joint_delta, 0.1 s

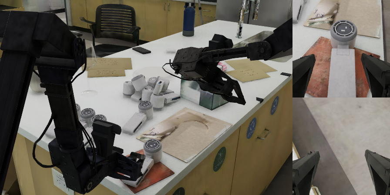R joints 25 40 -21 -53 90 107, 504 -242 191, 14 -81 -57, -96 -25 12, 62. L joints -24 36 46 12 -69 -1, 408 67 87, 79 -56 -25, -58 -82 1, 62. Camera -285 107 577, 90 -10 -42, -11 -99 0

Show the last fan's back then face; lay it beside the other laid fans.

R493500510489502500501 L491530485495487508501
